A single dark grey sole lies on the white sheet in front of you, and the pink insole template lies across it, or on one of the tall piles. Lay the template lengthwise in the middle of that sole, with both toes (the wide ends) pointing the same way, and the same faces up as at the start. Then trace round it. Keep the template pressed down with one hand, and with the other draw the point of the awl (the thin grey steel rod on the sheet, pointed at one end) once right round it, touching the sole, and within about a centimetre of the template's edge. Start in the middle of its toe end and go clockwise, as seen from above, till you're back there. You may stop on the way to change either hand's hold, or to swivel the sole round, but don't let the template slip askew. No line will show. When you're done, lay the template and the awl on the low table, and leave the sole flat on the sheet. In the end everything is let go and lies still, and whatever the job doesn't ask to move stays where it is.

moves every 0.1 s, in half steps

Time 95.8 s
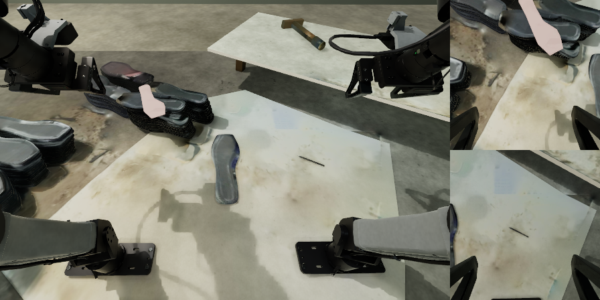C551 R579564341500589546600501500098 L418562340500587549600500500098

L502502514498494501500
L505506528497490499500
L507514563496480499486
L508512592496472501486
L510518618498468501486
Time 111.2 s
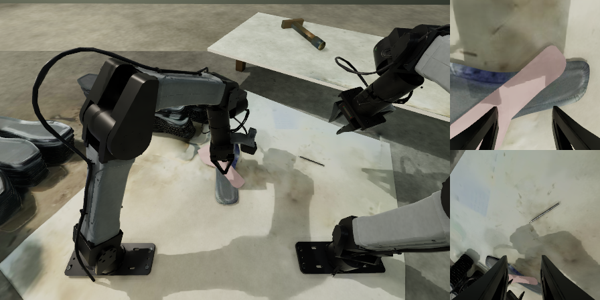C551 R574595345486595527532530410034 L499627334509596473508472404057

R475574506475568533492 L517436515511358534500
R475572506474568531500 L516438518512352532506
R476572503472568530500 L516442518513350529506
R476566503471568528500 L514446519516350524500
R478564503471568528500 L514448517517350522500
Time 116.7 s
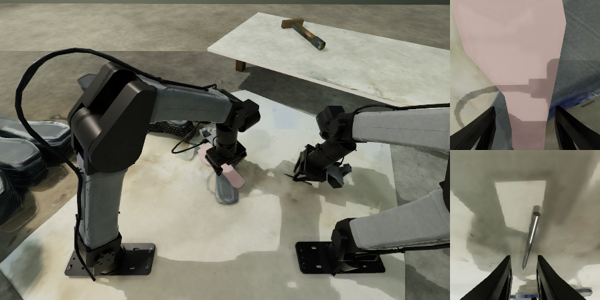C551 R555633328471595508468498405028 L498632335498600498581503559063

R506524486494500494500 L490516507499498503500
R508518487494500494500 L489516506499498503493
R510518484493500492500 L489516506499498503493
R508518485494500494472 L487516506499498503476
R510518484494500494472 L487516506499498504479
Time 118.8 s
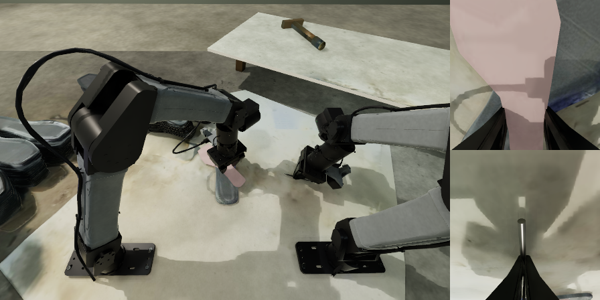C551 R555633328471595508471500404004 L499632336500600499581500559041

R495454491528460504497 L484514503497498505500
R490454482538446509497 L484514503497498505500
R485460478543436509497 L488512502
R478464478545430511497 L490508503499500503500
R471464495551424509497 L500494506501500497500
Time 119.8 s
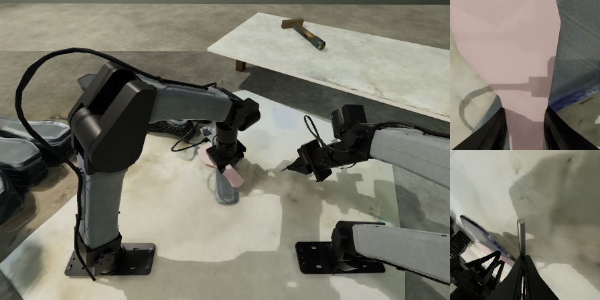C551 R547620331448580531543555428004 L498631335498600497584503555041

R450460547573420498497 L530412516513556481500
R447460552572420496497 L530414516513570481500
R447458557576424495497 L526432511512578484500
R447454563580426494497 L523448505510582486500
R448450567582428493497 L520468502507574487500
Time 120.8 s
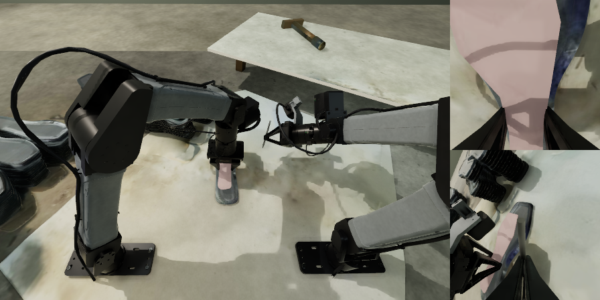C551 R530613354424551539565561546004 L498630335498600497600502494041

R462466537591440490497 L516504499502504493500
R465468530591440490497 L516510497500504494500
R470470518589444491497 L510512493497504497500
R473472513590446492497 L508512491
R479474507575456493497 L508512491496504499500
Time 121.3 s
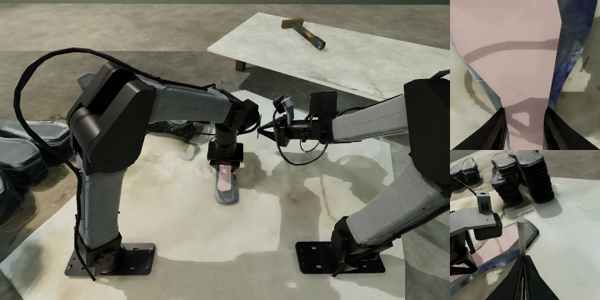C551 R525611359414537536545521587004 L498632335498600497600502494041

R485480500560466496497 L507514489
R492480501539478498497 L508512491
R494484500523486499497 L508512491
R498486501513490500497 L508512491
R499488503509494501497 L508512491
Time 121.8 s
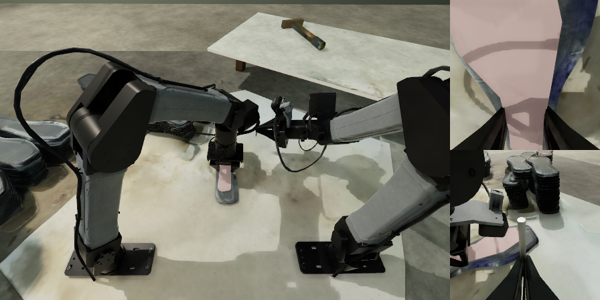C551 R524610359411533533536503593004 L498632335498600497600502494041

R499488503507494502497 L508512491
R499488504505496503497 L508512491
R499488504505496503497 L508512491
R499488504505496503497 L508510491
R500488506505496503497 L508510491
R500488506505498503497 L508512491
R500488506506498500497 L508512493
R500488506504498501497 L508510491
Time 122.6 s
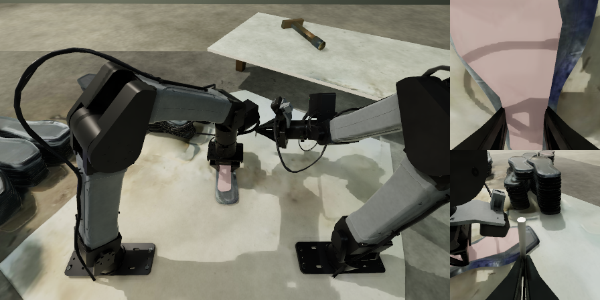C551 R524610359411532533535503594004 L498632335498600497600502494041

R500488506 L508510491
R500488506 L508512491
R500488506 L508510493
R500488506 L508510491
R500488506 L508512491
R500488506507498502497 L508512493
R499488504 L508512491
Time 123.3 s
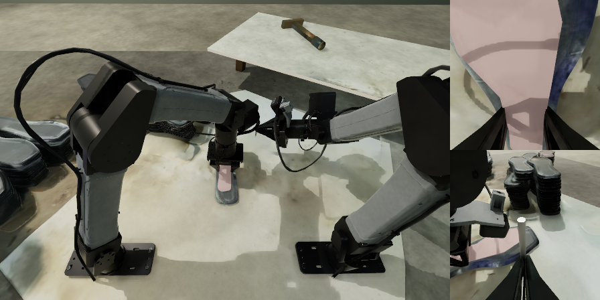C551 R524610359411532532535502594004 L498632335498600497600502494041

R501492502 L508510491
R501492502 L508510491
R501492502 L508510491
R499494503 L508510493
R499494503 L508512491
R499494503 L508512491
R501494504 L511504494497502497500
R501494502 L513498496499502496500
R501494502 L520482502501502491500
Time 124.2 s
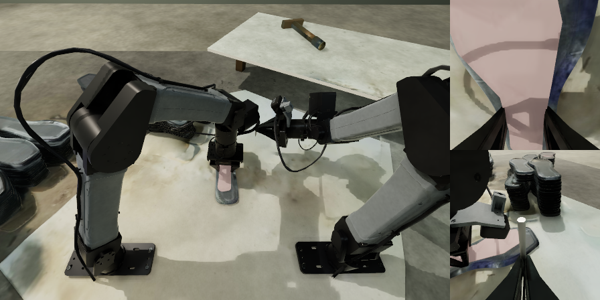C551 R523609359411531532534502594004 L498632335498600497600502494041

R501496502 L528466508507502487500
R501496502 L531456513508504487500
R499496503 L536448516510504484500
R499496503 L538450521510504484500
R501496502 L538456521510504486500
R501496502 L532466515509504489500
R501496502 L526476509505502490500
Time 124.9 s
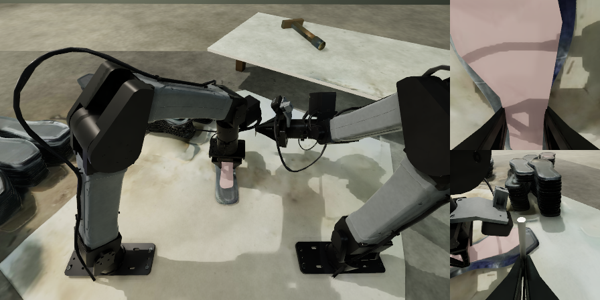C551 R523609359411531532534502594004 L500630337500600499600500493041

R499496503 L519486507504502492500
R499496503 L516494503502502493500
R501496502 L515500500503502495500
L511504496
L509510495499502498500
L507510496497502499500
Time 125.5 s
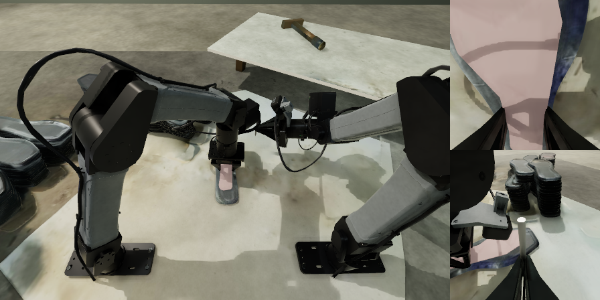C551 R523609359410531532534501594004 L499632336499600498600501493041

L507508496
L507508496497502499500
L508508493
L508508493
L508508493
L506508494
L509508495
L508508493
L508508493
L509508495
L507508496497502499514
L509508495
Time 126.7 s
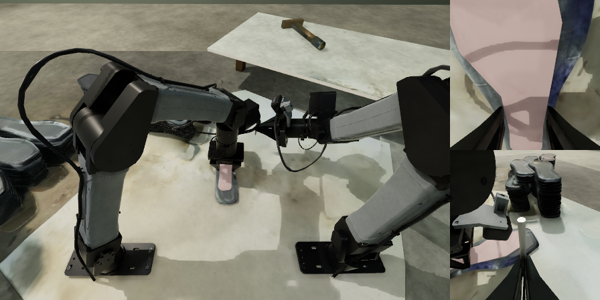C551 R523609359410531532534501594004 L498632336497600498600503494049

L511506496499502496507
L518506496500502494500
L525492500501504491500
L532478507504504486500
L537458505507504481500
L543438503508504479500
L551426488502508468500
L560414472499514456500
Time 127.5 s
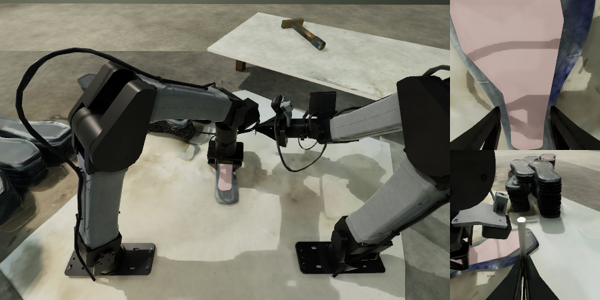C551 R523609359410531532534501594004 L499631335500600496600500493053

L570408469503524436481
L573414466506534420481
L559426494515544414476
L544432520523550413485
L516442556534550416482
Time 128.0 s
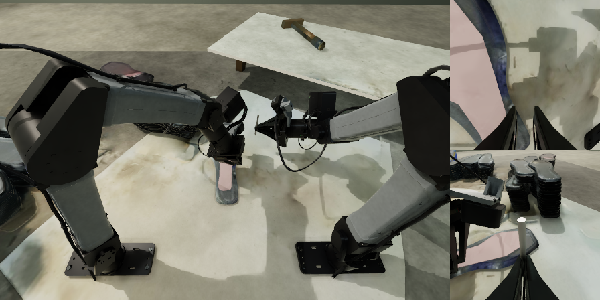C551 R523609359410531532534501594004 L508624338545589503586457473016

L499450570542552420488
R496502501 L482456562550552425488
R494502502 L471462553555550430495
R479508507 L467474527553544443500
R466514513 L466482513548536453500
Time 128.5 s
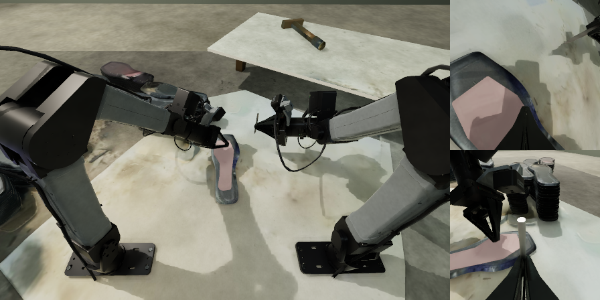C551 R522608360410529532533497594004 L499623355578560516556443440000

R447526517491502499497 L488494495534526468500
R436532522489504497497 L508500491521518479500
R433536527489508497497 L524500490511514488500
R434538529489510497497 L527500493508510491500
R434540531486510496497 L522496495506510492500
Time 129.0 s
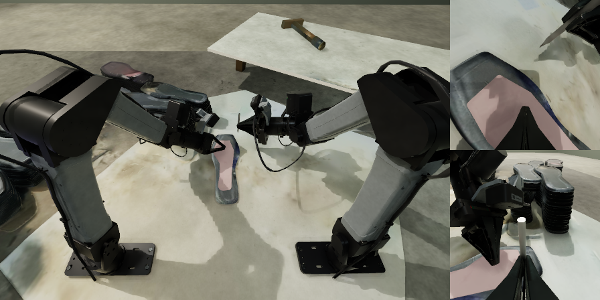C551 R508612364409528529530497595004 L497629356583552518549445432000

R435540533486510496497 L517496495506508492500
R441540531491510497497 L506508494503506497500
R448542527491512497497 L498518492501502502500
R466544517491512497497 L483546486495498510500
R480542509491510497497 L471576480489494518500
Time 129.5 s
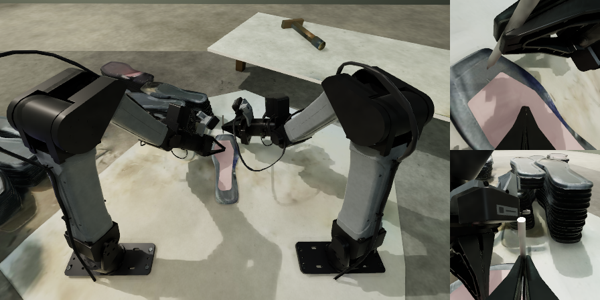C551 R496617368409529530530498595004 L497630356584551518548446431000

R495538504492510496497 L461602468483490524500
R499534498492508496497 L451626463477486533500
R501530496492508496497 L447630464476484537500
R502530493492506496497 L442636462473482542500
R501530491491506497497 L442632462475480541500
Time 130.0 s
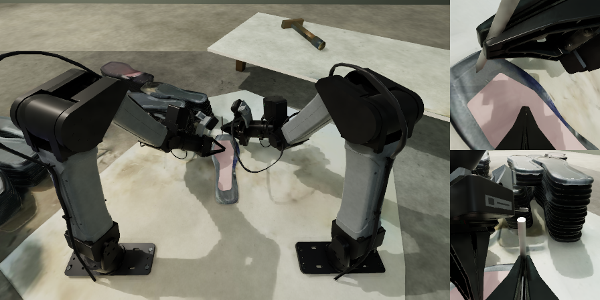C551 R496619369409528531532498595004 L497630355585549518546445430000

R503530491490506495497 L442632464475480541500
R503530489490506495497 L442632464475480541500
R503530489490506495497 L442632464473480542500
R503530489490506495497 L442632464473480542500
R503530489490506495497 L442632464473480542500
R503530489490506495497 L442632464473480542500
R503530489490504495497 L442632464473480542500
R505532488490504495497 L442632464473480542500
R505534488490506495497 L442630464473480542500
R505540488488506495497 L442632464473480542500
R507544487487506493497 L442632464473480542500
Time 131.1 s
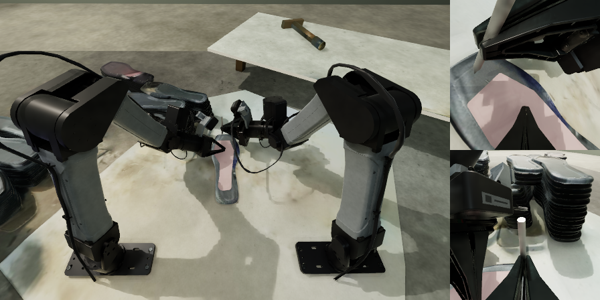C551 R496620369409528532532497595004 L497630355586548518546446430000

R508550485485508492497 L442632464473480542500
R508550485485508492497 L442632464473480542500
R508554485485508492497 L442632464473480542500
R507554483485508492497 L442632464473480542500
R507550483486508494497 L442632464473480542500
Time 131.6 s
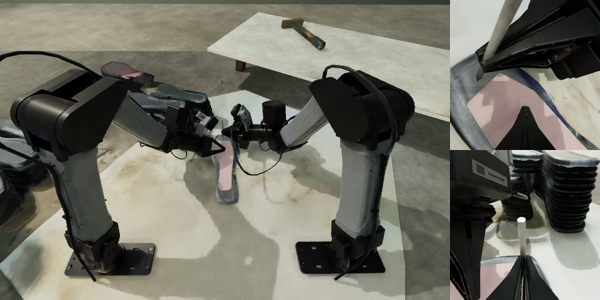C551 R496623369410530532533499594004 L497630355586548518546446429000

R507548483486508494497 L442632464473480542500
R510562480481508491497 L442632464473480542500
R514576477477510488497 L442632464473480542500
R518596471472512484497 L442632464473480542500
R525614465467512481497 L442632464473480542500
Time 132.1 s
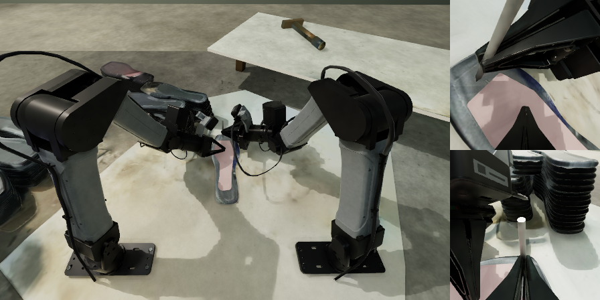C551 R496623369410529532534499594004 L497630355586548518546446429000

R526622462466514479497 L442632464473480542500
R527628460464514478497 L442632464473480542500
R528626462463516476497 L442632464473480542500
R528624462463516476497 L442632464473480542500
R528624462463514476497 L442632464473480542500
R528624462463516476497 L442632464473480542500
R528624462463516476497 L442632464473480542500
R528624462463516476497 L442630464473480542500
R528624462463514476497 L442630464473480542500
R528624462463516476497 L442632464473480542500
R523602474468516479497 L442630464473480542500
R520578485473516481497 L442632464473480542500
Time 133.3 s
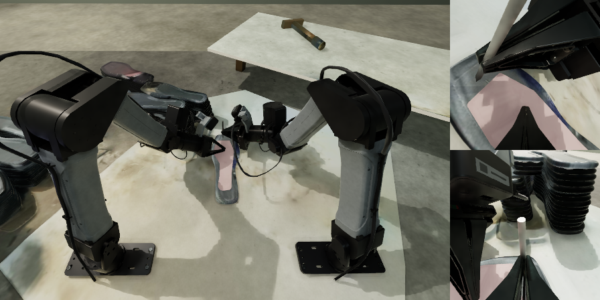C551 R496624369410528532533498594004 L497630355586548518546446429000

R521566493477514482497 L442630464473480542500
R521552500481514485497 L442630464473480542500
R527546498483514486497 L442630464473480542500
R531540499486514488497 L442632464473480542500
R535542491484512488497 L442630464473480542500
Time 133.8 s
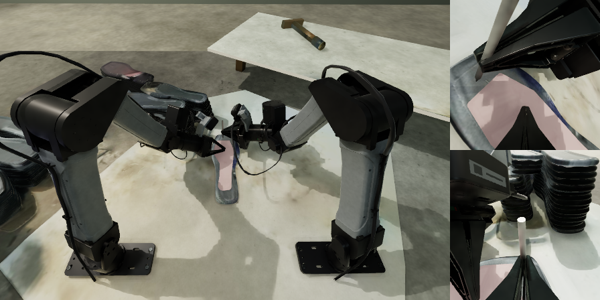C551 R496623369410530532533500594004 L497630355586548518546446429000

R541546485484512488497 L442632464473480542500
R546544485484512488497 L442630464473480542500
R550544486484514488497 L442632464473480542500
R551544490486514488497 L442630464473480542500
R553542494488516487497 L442632464473480542500
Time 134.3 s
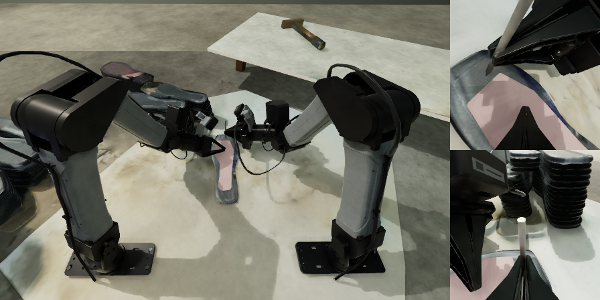C551 R499623368410531532534501594004 L497630355586548518545446429000

R552542498490516488497 L442632464473480542500
R552542500490516488497 L442632464473480542500
R548544493486514488497 L442632464473480542500
R544544488484512490497 L442632464473480542500
R535542472482508491497 L442632464473480542500
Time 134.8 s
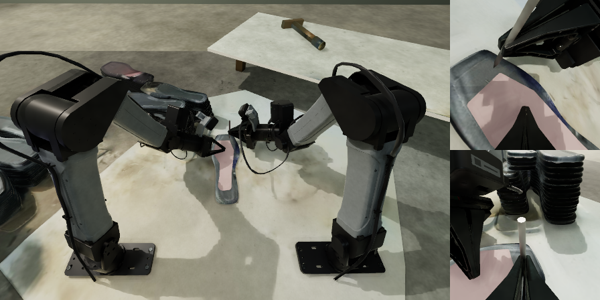C551 R502623369410530532534501594004 L497630355586548518545446429000

R526542456481504493497 L442632464473480542500
R515540447479502494497 L442632464473480542500
R507540441477500495497 L442632464473480542500
R504540440477500495497 L442632464473480542500
R503540442477500495497 L442632464473480542500
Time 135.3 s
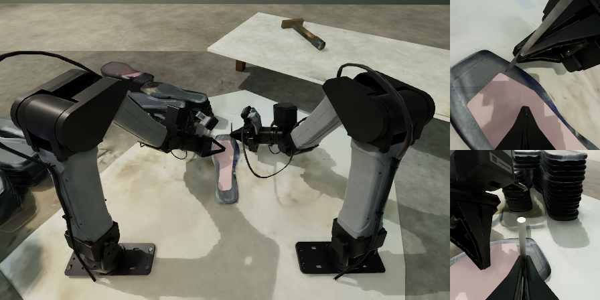C551 R504623365410531532534501594004 L497630355586548518545446429000

R503540442477500495497 L442632464473480542500
R502540441477500495497 L442632464473480542500
R502540441477500495497 L442632464473480542500
R502540441477500495497 L442632464473480542500
R504540440477502495497 L442632464473480542500
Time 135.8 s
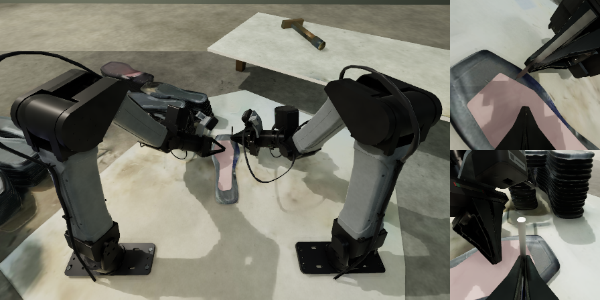C551 R504623361410531532534501594004 L497630355586548518545446429000

R504540440477502495497 L442632464473480542500
R507540443479502494497 L442632464473480542500
R508540445479502494497 L442632464473480542500
R512540444479502494497 L442632464473480542500
R514540445479502492497 L442632464473480542500
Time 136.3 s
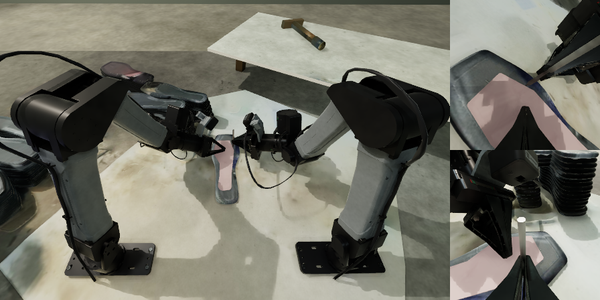C551 R505623358410531532534501594004 L497630355586548518545446429000

R514540445477502493497 L442632464473480542500
R513536448479502494497 L442632464473480542500
R510536444479500494497 L442632464473480542500
R505536444479500494497 L442632464473480542500
R503534442480500496497 L442632464473480542500
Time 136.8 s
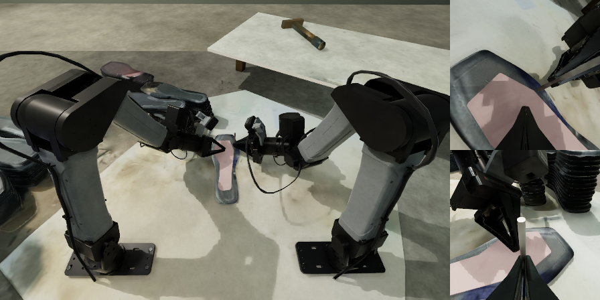C551 R506623354411531532534501594004 L497630355586548518545446429000

R502534441480500496497 L442632464473480542500
R502536439477500495497 L442632464473480542500
R502536441477500495497 L442632464473480542500
R502536441477500495497 L442630464473480542500
R502536439477500495497 L442632464473480542500
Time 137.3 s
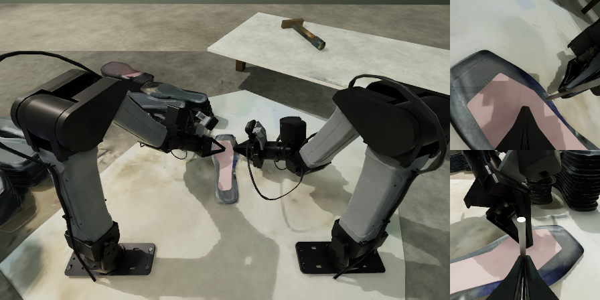C551 R506624349410531532534502594004 L497630355586548518545446429000

R501538437477500495497 L442632464473480542500
R500540435477498493497 L442632464473480542500
R502542434475498493497 L442632464473480542500
R502544432475498493497 L442632464473480542500
R502542434477498493497 L442632464473480542500
